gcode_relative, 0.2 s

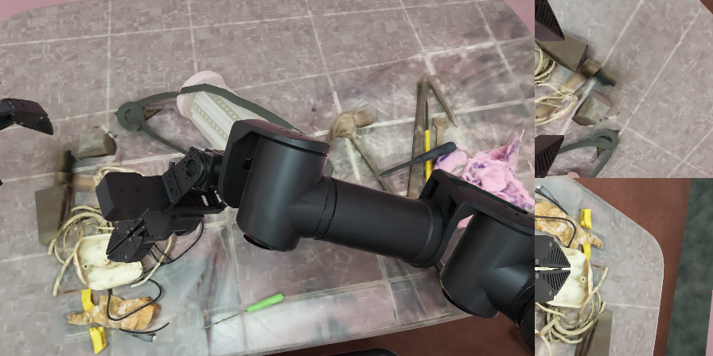R 338 266 89, -19 68 -71, 96 27 1, 3. L 488 385 152, 28 -18 -94, 52 -80 31, 103. Camera 155 59 761, 38 -5 -92, -12 -99 0

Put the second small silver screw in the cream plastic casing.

T1 G91 G1 X-0.6 Y17.7 Z-28.2 A0.0 B0.1 C0.0 S0.0
T2 G91 G1 X0.0 Y0.0 Z0.0 A0.0 B0.0 C0.0 S104.1
